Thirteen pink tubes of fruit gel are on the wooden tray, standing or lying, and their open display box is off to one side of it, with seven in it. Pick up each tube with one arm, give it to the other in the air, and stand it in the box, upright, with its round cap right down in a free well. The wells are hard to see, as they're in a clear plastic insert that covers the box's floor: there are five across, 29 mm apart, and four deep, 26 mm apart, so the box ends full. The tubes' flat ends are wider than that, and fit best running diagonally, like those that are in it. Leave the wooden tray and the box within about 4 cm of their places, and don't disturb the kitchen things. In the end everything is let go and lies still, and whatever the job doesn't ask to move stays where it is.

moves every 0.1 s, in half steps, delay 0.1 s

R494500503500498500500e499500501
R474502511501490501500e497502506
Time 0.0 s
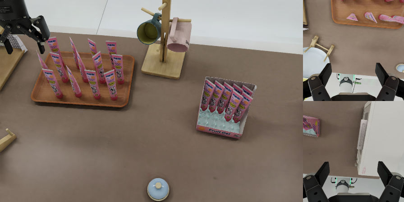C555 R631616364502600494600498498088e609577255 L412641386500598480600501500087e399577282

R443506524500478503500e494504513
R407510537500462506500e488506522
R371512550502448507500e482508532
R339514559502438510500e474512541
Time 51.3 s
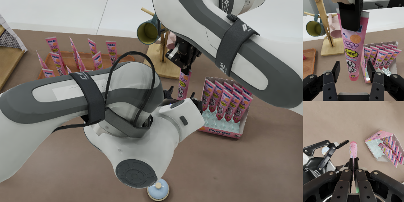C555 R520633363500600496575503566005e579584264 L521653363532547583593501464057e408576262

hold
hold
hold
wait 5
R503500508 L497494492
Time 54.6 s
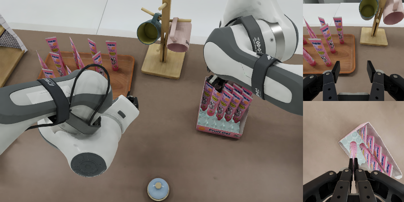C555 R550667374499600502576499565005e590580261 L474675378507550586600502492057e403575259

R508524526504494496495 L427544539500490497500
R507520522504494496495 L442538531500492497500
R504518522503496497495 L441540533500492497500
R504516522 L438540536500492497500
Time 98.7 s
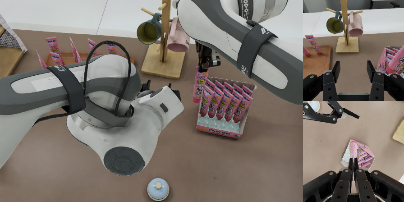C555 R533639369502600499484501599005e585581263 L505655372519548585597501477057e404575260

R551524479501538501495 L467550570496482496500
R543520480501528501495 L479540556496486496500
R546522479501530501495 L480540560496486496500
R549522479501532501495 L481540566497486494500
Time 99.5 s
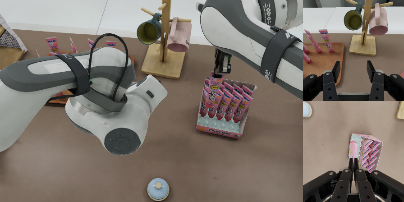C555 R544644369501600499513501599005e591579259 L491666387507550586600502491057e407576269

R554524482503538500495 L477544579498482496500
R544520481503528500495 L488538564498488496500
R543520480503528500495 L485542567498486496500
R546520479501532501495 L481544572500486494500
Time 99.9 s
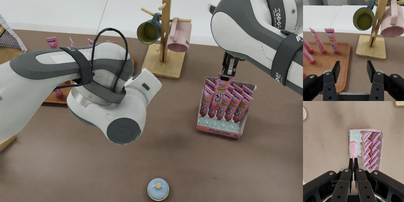C555 R549647369501600499527501596005e594578258 L485670395500550587600502499057e409577275

R551524479500536500495 L473546581500482494500
R543520480501528501495 L486538566500486494500
R544520481503528500495 L484542569498486496500
R544522481503532500495 L482544573500486494500
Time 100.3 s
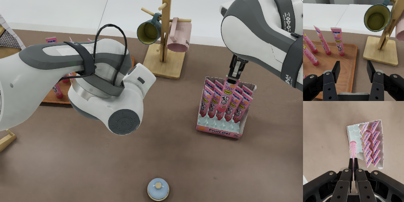C555 R555649368500600498540501591005e597578257 L479675403494550586600502506057e411579282

R551524479503536500495 L474548582500484494500
R540520480503528500495 L483542566500486494500
R543520480501528501495 L482546570500486494500
R543520480501532501495 L480546573501484496500
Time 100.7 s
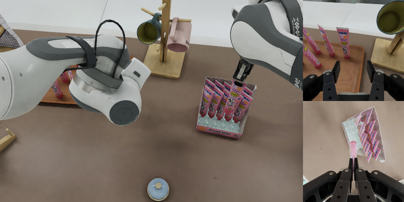C555 R560652368501600498552501585005e599577256 L474679410489550586599502512057e412581288

R550524481503536500495 L471550582501482496500
R542520481503528500495 L483542566501486496500
R542530481503528500495 L484550569500488494500
R542540481501530501495 L482554573501486496500
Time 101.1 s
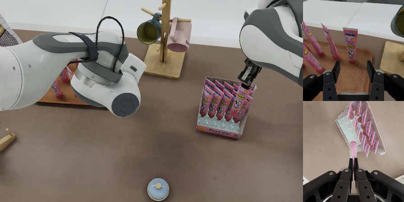C555 R566655368501600498565501576005e601577255 L467684419482550585598503520057e414584295

R536538481503526500495 L486546563501488496500
R529550483503518500495 L496548555501492496500
R519554485503512500495 L504548547500494494500
R513552485503508500495 L507542536503496494500
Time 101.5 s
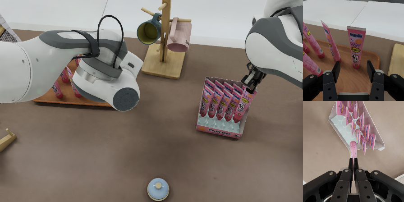C555 R570661368500600498572501569005e603577255 L463689426478550584597503524057e415588301

R511550488500508500495 L509536532503496494500
R510544492500506500495 L510532528
R507538495 L511526524
R506536500 L511520521
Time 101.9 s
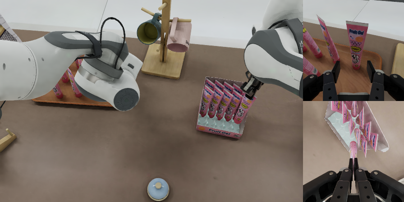C555 R572667368500600498573501568005e603577255 L463693428477550584597502525057e416590304

R503534500 L512518519
R503532500 L511516518
R501530501 L511516518
R501528501 L511516515
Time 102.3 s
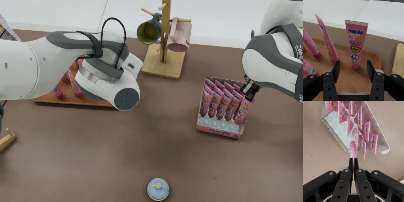C555 R572670368501600499574500568005e602577256 L463693429477549584597502525057e416590305

R500526500 L509512511
R499524499 L506506505
R497520497
R497516494 L503496497
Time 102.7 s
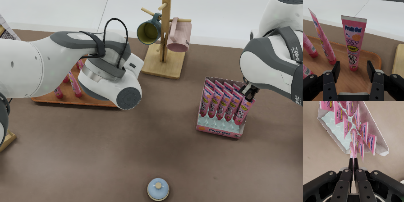C555 R573672369503600499574499567005e601577257 L464696431477550584597500526057e417592307

R497514494 L501494496
R497512494 L500494494
R497512494 L498496496
R497512494 L497496494
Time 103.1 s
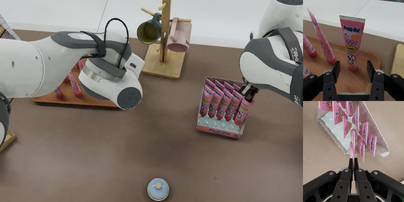C555 R573673369502600499574499567005e600577257 L464696431477550584597500526057e417592308

R497508494 L496496496
R498504496 L496496496
L496496496
L496496496
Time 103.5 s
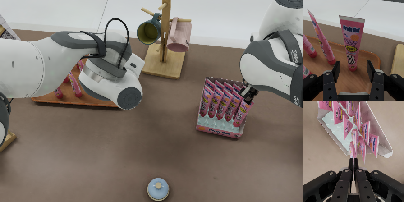C555 R573674369501600498575501566005e600577257 L464696431477549584597500526057e417592308

R499496499 L496496496
R499496499 L496496496
R499496499 L497498494
R500496500 L497500494
R500496500 L497500494
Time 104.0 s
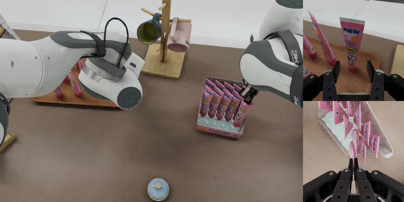C555 R573674369500600498575501566005e600577257 L464695431477549584597500526057e417592307

R500496500 L497502494
R500496500
R500496500
R500496500
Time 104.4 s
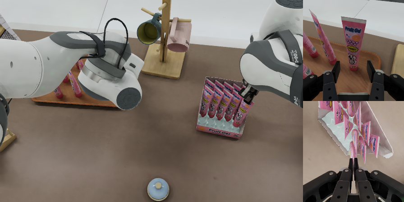C555 R573674369500600498575501566005e600577257 L464695430477549584597500526057e417592307

hold
hold
hold
hold
hold
